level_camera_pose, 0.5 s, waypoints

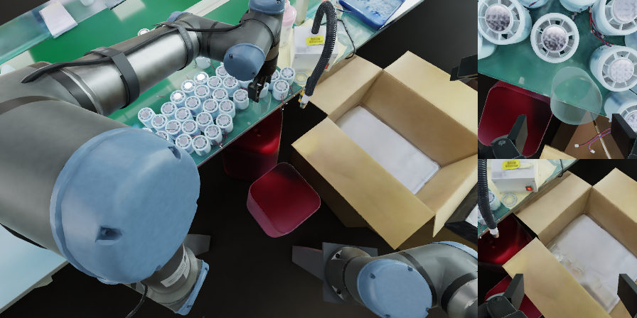R 393 325 255, 5 87 49, 100 -2 -8, 87. L 45 627 459, 1 100 0, 50 -1 86, 79. Camera 743, -5 94 33, 100 5 0
R598581314505587549600498492087 L511657365501600500550499586079

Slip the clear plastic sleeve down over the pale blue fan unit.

L512660367500600500563500578080
